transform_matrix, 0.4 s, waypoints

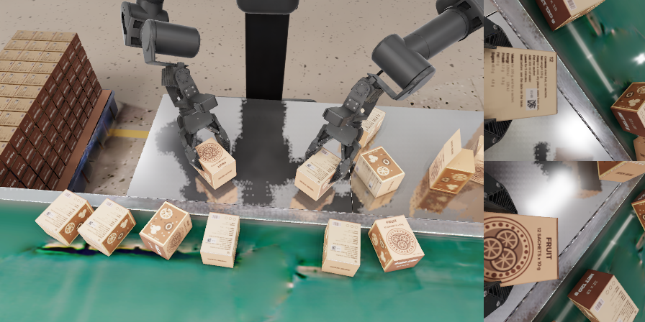R 416 -111 60, 40 40 -82, 71 -71 0, 73. L 427 170 63, 45 -36 -82, -64 -77 -1, 68. Camera 1001 39 859, -60 -7 -80, -10 99 -2
right matrix: 0.580 0.707 0.404 0.416 0.580 -0.707 0.404 -0.111 0.571 0.000 -0.821 0.060; gripper: 0.073
left matrix: 0.631 -0.635 0.446 0.427 -0.523 -0.772 -0.360 0.170 0.573 -0.006 -0.819 0.063; gripper: 0.068

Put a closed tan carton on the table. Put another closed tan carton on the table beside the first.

right matrix: 0.577 0.707 0.409 0.420 0.581 -0.707 0.403 -0.108 0.575 0.005 -0.818 0.060; gripper: 0.066
left matrix: 0.629 -0.637 0.445 0.421 -0.525 -0.771 -0.361 0.170 0.573 -0.007 -0.820 0.061; gripper: 0.060
